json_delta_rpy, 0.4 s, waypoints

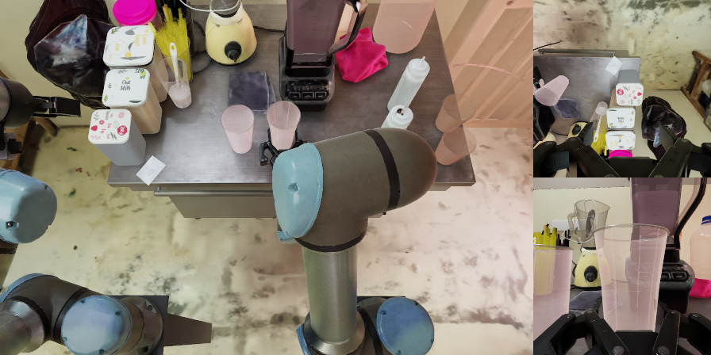R 534 -75 71, 100 7 2, 7 -100 0, 71. L 372 368 424, 47 0 -88, -1 100 -1, 88. Camera -21 -42 1016, 40 1 -92, 0 -100 -1

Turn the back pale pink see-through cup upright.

{"right": {"position": {"x": -0.2, "y": 0.0, "z": -5.7}, "rotation": {"roll": 0.0, "pitch": 0.1, "yaw": 0.0}, "grip": 0.80}}
